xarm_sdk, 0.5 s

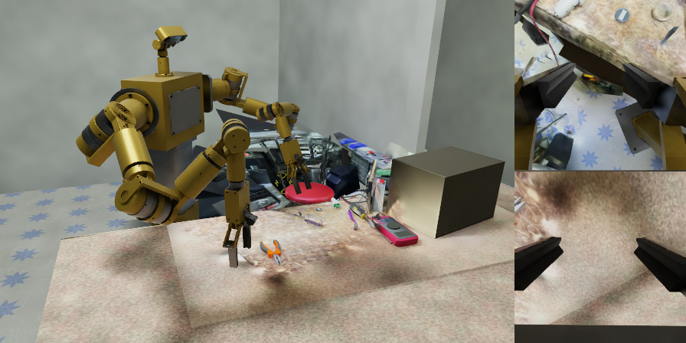R 442 -458 113, 3 1 -100, 1 -100 -1, 91. L 453 255 47, 39 -16 -91, -39 -92 -1, 61. Camera 836 -1417 755, -32 88 -34, 94 34 0
right.set_servo_cartesian([441.5, -458.2, 112.8, -179.4, -1.9, 0.8])
right.set_gripper_position(850)
left.set_servo_cartesian([452.8, 254.9, 47.2, -179.7, -25.0, -22.9])
left.set_gripper_position(570)

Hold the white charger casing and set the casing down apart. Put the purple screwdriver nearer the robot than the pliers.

right.set_servo_cartesian([440.9, -460.5, 112.7, -179.5, -1.9, 0.8])
left.set_servo_cartesian([484.0, 249.9, 37.5, -176.1, -23.0, -36.2])
left.set_gripper_position(583)
